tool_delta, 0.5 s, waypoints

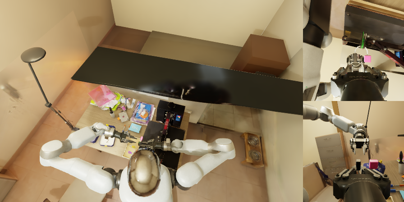R -77 1181 382, -99 9 9, 11 16 98, 14. L -117 1147 399, 93 30 -20, 15 17 97, 30. Camera 1455, 1 83 56, 100 -1 0

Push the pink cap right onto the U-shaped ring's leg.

R508507502498523500487 L502501498500497500501
